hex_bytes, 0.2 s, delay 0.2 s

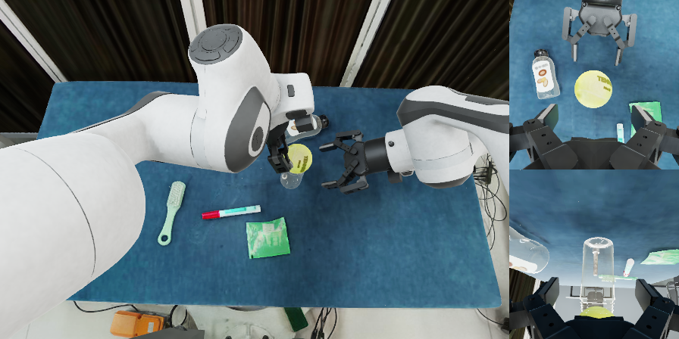R 172 784 310, -82 57 1, -1 1 -100, 85. L 66 646 303, 34 94 3, 8 0 -100, 85. Camera 873, 1 93 36, 100 -1 0

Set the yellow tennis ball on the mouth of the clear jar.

7FD800808800800800000800800800800800800011
